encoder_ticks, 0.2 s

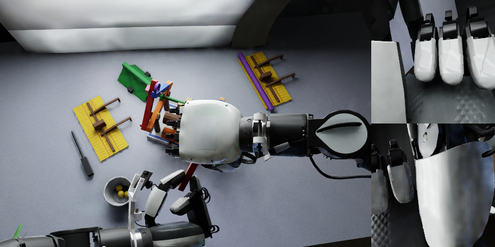R joints -7 -56 42 -113 22 32, 327 10 210, -15 26 -95, -32 -93 -21, 11, tips 23 91 78, 27 58 83, 23 74 8, 40 72 -2, 58 70 -13. L joints 57 -53 31 36 -30 155, 307 29 158, 82 -21 -53, -35 -92 -19, 10, tips 34 -89 67, 35 -57 74, 15 -76 6, 30 -74 -6, 46 -72 -18. Camera 166 40 744, 40 -2 -92, -6 -100 0
1973,1408,2530,766,2301,2409,11,23,91,78,27,58,83,23,74,8,40,72,-2,58,70,-13,2694,1449,2400,2457,1705,3814,10,34,-89,67,35,-57,74,15,-76,6,30,-74,-6,46,-72,-18

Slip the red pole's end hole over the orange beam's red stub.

1973,1408,2531,766,2301,2409,0,23,91,78,27,58,83,23,74,8,40,72,-2,58,70,-13,2694,1449,2400,2457,1705,3814,24,34,-91,68,36,-57,74,15,-76,6,30,-74,-6,46,-72,-18
